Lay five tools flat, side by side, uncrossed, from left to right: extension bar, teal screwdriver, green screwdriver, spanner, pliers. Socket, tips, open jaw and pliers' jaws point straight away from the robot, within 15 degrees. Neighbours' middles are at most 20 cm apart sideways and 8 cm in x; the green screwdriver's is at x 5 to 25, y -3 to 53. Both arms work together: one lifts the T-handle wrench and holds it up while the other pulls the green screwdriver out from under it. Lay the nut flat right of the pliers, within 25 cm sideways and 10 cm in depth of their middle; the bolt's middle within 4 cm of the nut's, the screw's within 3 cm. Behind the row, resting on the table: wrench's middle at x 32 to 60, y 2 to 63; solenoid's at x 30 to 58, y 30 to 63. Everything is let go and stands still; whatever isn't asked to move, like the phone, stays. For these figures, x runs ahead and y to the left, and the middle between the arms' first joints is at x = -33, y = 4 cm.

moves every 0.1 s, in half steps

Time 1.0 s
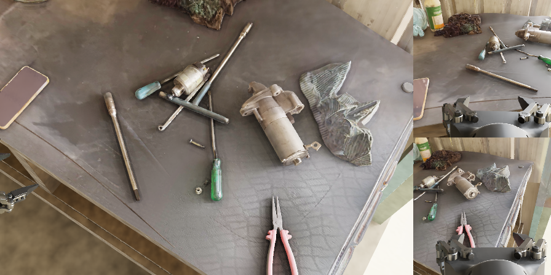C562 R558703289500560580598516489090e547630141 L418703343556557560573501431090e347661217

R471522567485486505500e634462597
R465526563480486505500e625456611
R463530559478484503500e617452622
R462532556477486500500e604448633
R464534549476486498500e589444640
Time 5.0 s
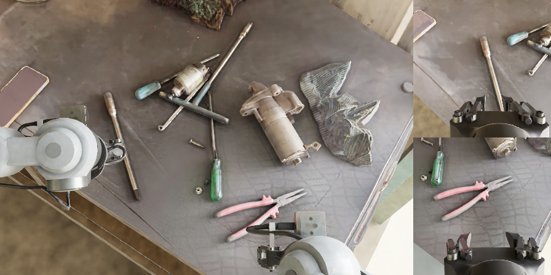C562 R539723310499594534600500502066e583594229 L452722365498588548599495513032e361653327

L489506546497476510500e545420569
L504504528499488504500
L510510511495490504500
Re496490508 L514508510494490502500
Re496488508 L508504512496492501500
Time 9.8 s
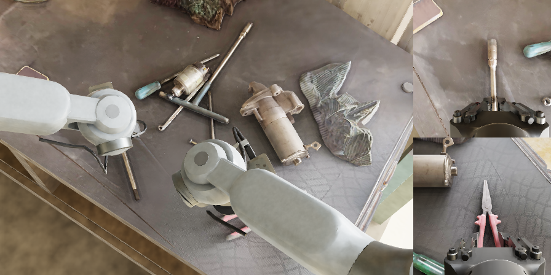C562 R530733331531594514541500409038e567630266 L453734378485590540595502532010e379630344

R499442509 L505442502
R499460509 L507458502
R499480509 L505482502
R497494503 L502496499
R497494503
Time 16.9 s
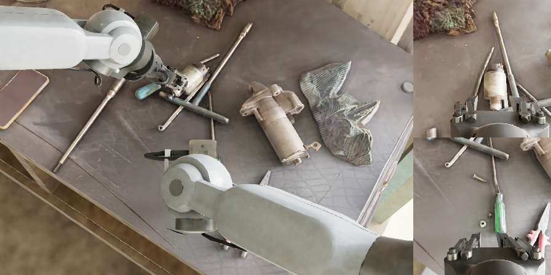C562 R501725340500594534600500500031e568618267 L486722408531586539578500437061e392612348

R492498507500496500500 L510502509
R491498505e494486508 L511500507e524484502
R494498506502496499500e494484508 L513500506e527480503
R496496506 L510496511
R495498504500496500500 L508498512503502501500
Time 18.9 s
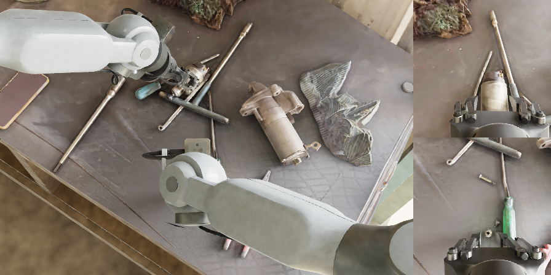C562 R499735345498594534600501504031e563622272 L492732414531586539577501436061e404617350

R501514502 L506514506e522498501
R501508502 L505506502e517490500
R502506499e497494503 L503502501
R502506499500500500470e497492503 L501500504501498497460
R503506497500500500470 L503500501499498498460
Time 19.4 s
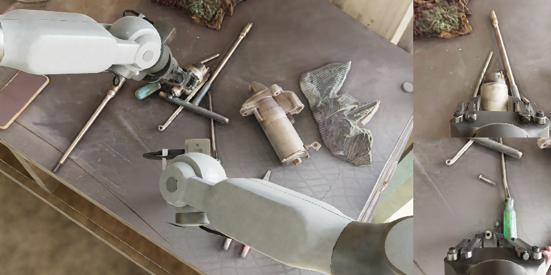C562 R499736346498594534600501504017e563622273 L493733415532586540577501437050e406616350

R501504496500500500480 L501502497500500500460
R501504497500500500488 L499502498500500500460e506494500
R501504497500500500488 L499502498500500500460
R501504497500500500488 L499502498501500502460
R501490497 L499488498
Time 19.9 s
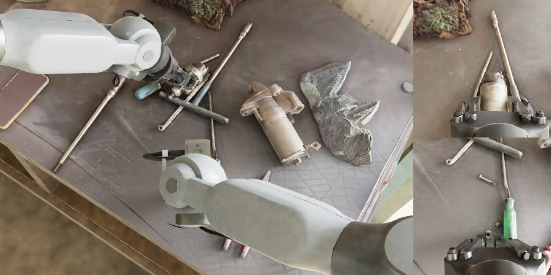C562 R499736346498594534600501504013e563621273 L493733415531586540577501437049e407615350

R501476497 L499474498
R500456500 L503454501
R498440507 L506438506
R497456510 L510450509
R499478509 L511472507
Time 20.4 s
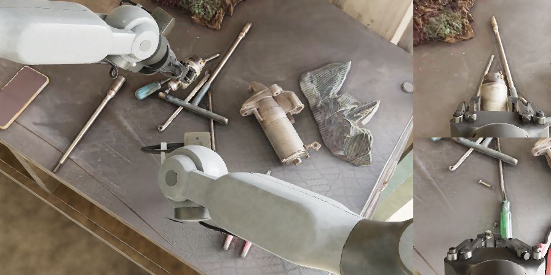C562 R499729345498594534600501504013e564617272 L491726414530587540577502437049e404611349

R499492504 L510488503
R499494504 L510488505
R499494504 L508488506
R499494504 L506492504
R499494504 L505496502
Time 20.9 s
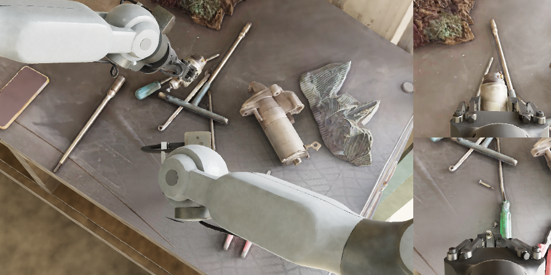C562 R499729345498594534600501504013e564617272 L492725415531586540577502437049e404610349

R499496503 L504498501
hold
hold
hold
R515500495500502500490 L495498510
R533500491500506500490 L490498520499498498490
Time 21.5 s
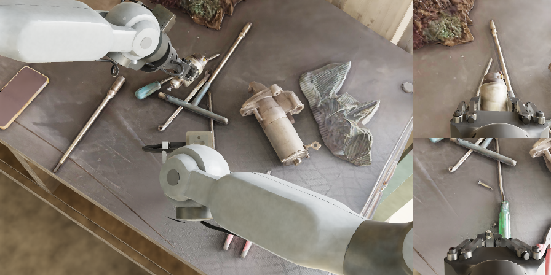C562 R500728345498594534600501503013e565616270 L493724416532586540577501437049e405610349

R550500487500508500490 L482500534500496500490
R558502484500508500490 L478504540
R562502483499508498490 L478504541501496502490
R561502481499510498490e525482468 L478504541501494502490e519500500
R559500481500510500490 L476506540e521500499
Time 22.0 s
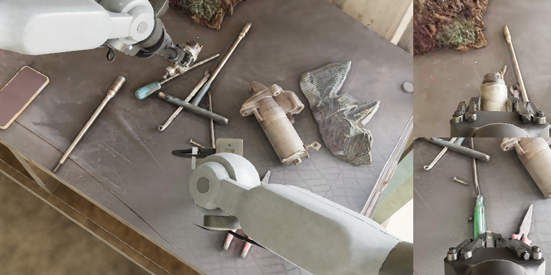C562 R513728341500594534600501496013e571614263 L489724424531586541580500439049e407611349

R562500483500508500490 L477504542501496502490
R562502483500508500490 L476500547
R561502481499510498490 L477504542501496502490
R561502481499510498490 L477506542501494502490
R561502481500508500490 L477506542
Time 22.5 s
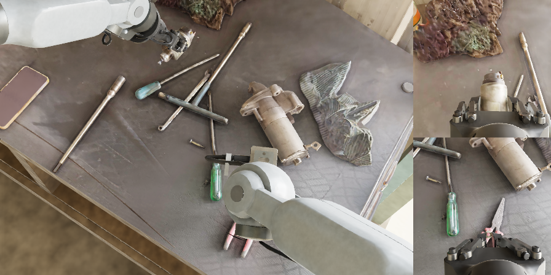C562 R527728337503594534599501489013e577612254 L485724435530586542581500442049e411614349

R561502481500508500490 L477506542501496502490
R561502481500510500490e516482467 L475504543e527510497
R559504481500510500490e513482470 L474510541501496504490e531516498
R562504483499510498490 L474514541501494504490
R538504489499506498490 L479512526
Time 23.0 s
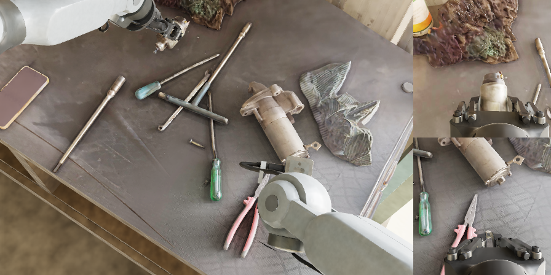C562 R540728333505594534598501482013e580610245 L481725444528586543583500445049e417618349

R533512491499504498490 L484516520
R531518491500504500490 L489520517
R536522487500506500490 L486526515501498502490
R522516490 L485516512
R511518494 L489514506
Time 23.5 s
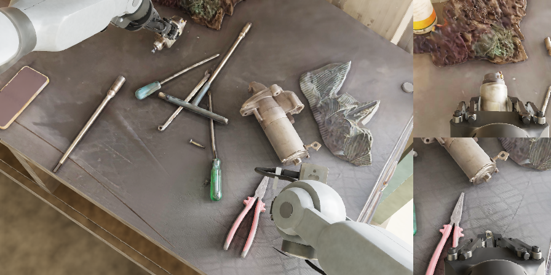C562 R545731332506594534598501479013e582611243 L480729447528586543584500446049e420624348

R506522498e496500512 L494514502
R507524495497502499490e496500512 L494518500e516508497
R506518498 L494514500e516506497
R504514501 L491512503
R502516499 L493510505
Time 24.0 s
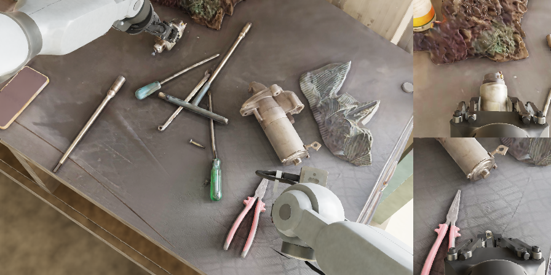C562 R546734331507594533598501479013e581611244 L480732447528586543584500446049e422625347

R502516499 L494512502
R501516497 L494510502
R501512497500502500514 L494506502501498502514
R502508499500502500514 L494504502501498502514
R504504499500500500512 L496504499499500503512
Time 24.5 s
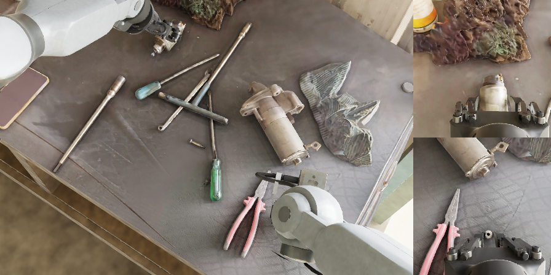C562 R546736331507594534598501478024e581612245 L480731448527585544584501446059e422626347

R502504499 L494512494
R503504497 L493514492
R503504497 L493512492
R501504497 L494508496
R501502497 L495504498
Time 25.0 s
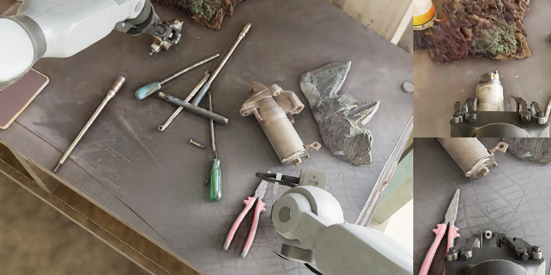C562 R546736331507594534598501478026e581612244 L480733447527586543584501446061e423626347

hold
hold
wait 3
R499478490 L496486495
R497452480 L492472488
R485432493503486501500 L491456480499502498500
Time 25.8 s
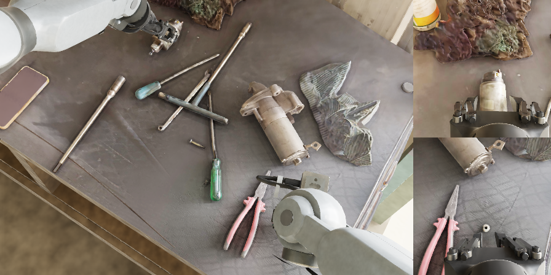C562 R546732328506594532598500480026e582610242 L477729446526586543584502446061e419621348

R477428506504472501500 L493452468497504499500
R467448528504468501500 L491458463498508501473
R461470541504468501500 L493468462498510501473
R458486551504468501500e480466545 L491482461496510501481
R457490553504468501500e474462553 L491486461498508501495
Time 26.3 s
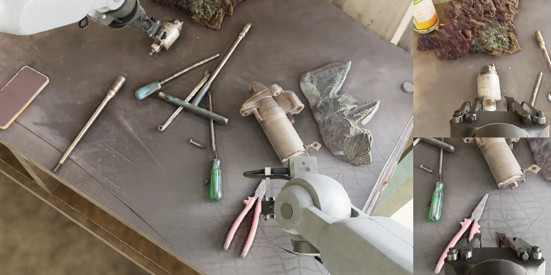C562 R537725334495594535600503507026e580604244 L474720438528587540581501441035e409608349

R462492554504466499500 L492492458498508501500
R460494550504466499500 L491498456497510503500e486464496
R460494550504468501500e466470554 L492500458499510503500e490466495
R455498547503468501500e458462561 L492500458498508501500
R463494551503466497500 L489502455496508501500
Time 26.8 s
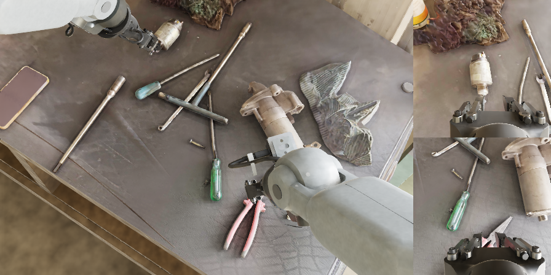C562 R527725345484593533593503536026e573598256 L471720428530588537576501435035e403600348

R460492554506466498500 L487502458499508503500
R458494551504468501500 L493500460498508501500
R456498549503468501500e449478560 L494502458498508501500
R456498551504466501500e442476565 L490502459498508501500
R461496552505466496500 L489504457499508503500e492476494
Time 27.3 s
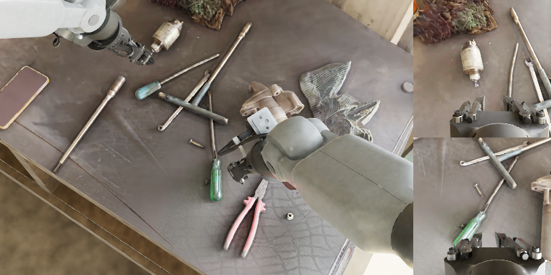C562 R517726356474592530579503561026e563595269 L468720419531589534571502430035e398595347

R458496551504468499500 L490508459497508503500e494480494
R454498550502466499500 L494510458496510501500
R459500546502470499500 L493512462498508501500
R462498543504474501500 L489512470498506501500
R469498532503480501500 L493510475
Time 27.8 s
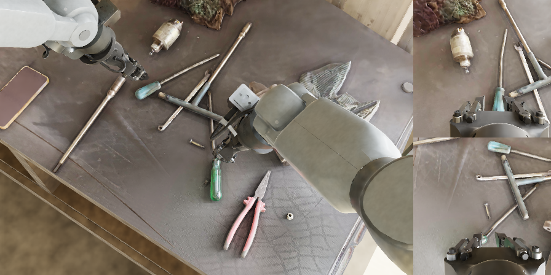C562 R508726365467591524561502579026e554597278 L466722410532590530567501426035e396593346

R481498519502488499500 L498504488
R483496519502490499500e500522506 L499506490500502500500
R481496517503490501500e503526503 L499506490
R478494521501492504500 L496508489500504500500e508494499
R483494517501492502500 L497506491e510492499
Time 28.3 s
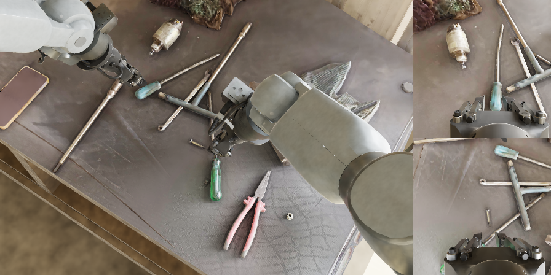C562 R505727368465591521554502584026e553602281 L465724408533590529565501424035e395592346

R481492519503492501500 L499504492
R483494517503492501500e501520502 L501504491498502501500
R484494514503492501500e504524501 L502504493
R482494515501494504500 L500504494
R489492510 L501504496
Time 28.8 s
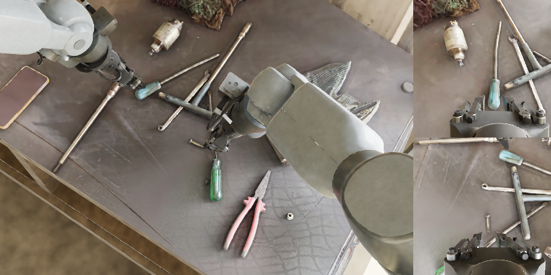C562 R503727371463591519549501587026e552605282 L465724406533590528564501423035e396592346

R491492510
R489492506
R489492506
R491492505
R491492505
R493494505
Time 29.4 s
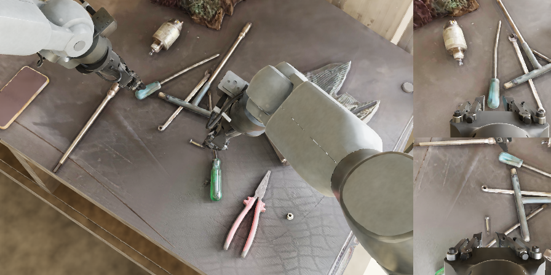C562 R502726371463591519548501588026e551605282 L465725406533590528564501423035e396592346

R495496504
R499496503
hold
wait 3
R493518505505500509500 L506514504
R486538509510500518500 L513528506501502502500
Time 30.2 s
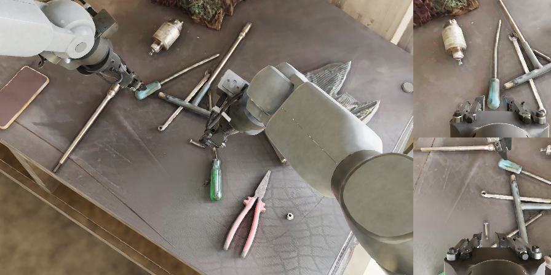C562 R500727373459588522547500588026e552607282 L465727406532590528564501423035e397593346

R490552501506502511500 L516536509
R490550501 L517534513
R485534505e494540506 L513530514
R482530504e497540503 L513526512
R487520500 L512516511
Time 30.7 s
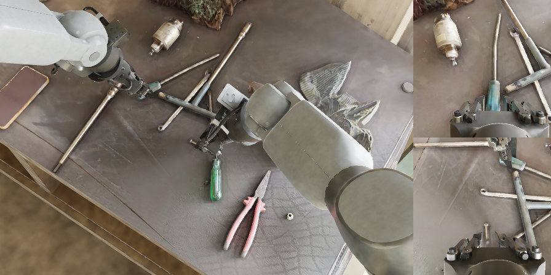C562 R498735374457587524548500588026e552616282 L468735408532591528563502423035e402600348

R493514498 L507510508e499518503
R496508499 L506502506e494512502
R497506499 L502500506
R499506498498500501474e506518494 L499498504500498500465
R499506496498500501474e508520493 L498498505500498500465
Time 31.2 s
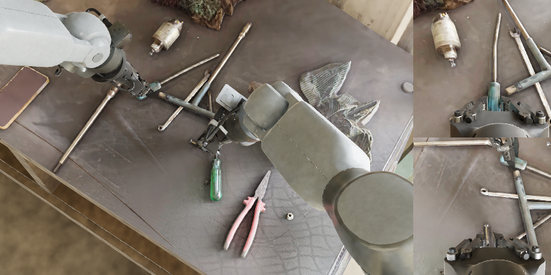C562 R497736375456587524547500588012e552618282 L469736409532591528563502423024e402602348

R499506496498502501484 L499498503499500498476
R501504497499500498495 L499498503499500498478
R501504497499500498495 L499498504502500499478
R501504497500500500495 L501498504502500499478
R501490497 L502486499
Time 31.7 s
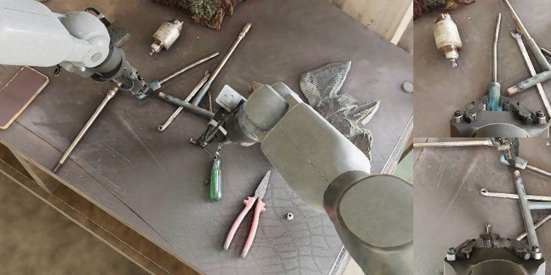C562 R497736375456587524548500588007e553619282 L469736409532590528564502423023e402601348

R501476497 L502472499
R500456500 L501456502
R498440505 L500448500
R498456507 L498466501
R498478507 L498488501
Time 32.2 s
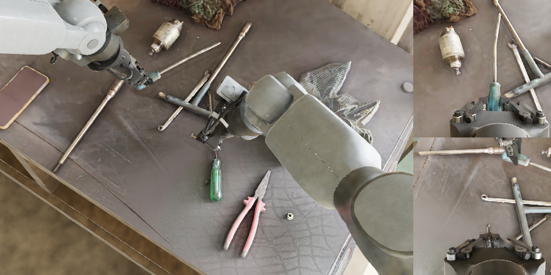C562 R497729374457587524548500588007e555614280 L469727409533590529563502423023e399596347

R497492503 L497504497
R496494501 L497504497
R496494501 L497502497
R497494503
R499494503
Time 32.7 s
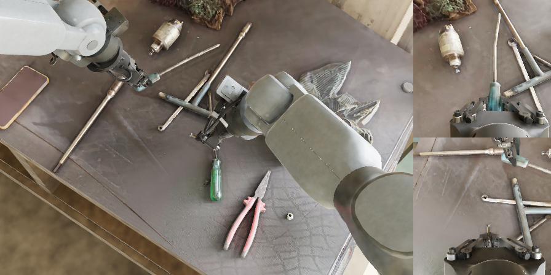C562 R497729374456587524548500588007e555614280 L469727409533590528563501423023e399596347

R499496503
hold
hold
hold
R513500489500510500495 L495500487500496500490
R529500479500518500495 L491500474500494500490
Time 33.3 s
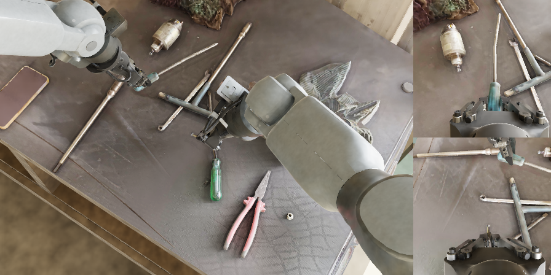C562 R498728373458587526552500585007e557614278 L468727408532590530565502424023e398595347

R541500467498524501495 L491502456498492501490
R548498462500528500495 L491502450498490501490
R548498460500530500495 L490500446497490499490
R547498458499530503494 L490500446499492498490
R545498459501528502494 L490500446500492500490
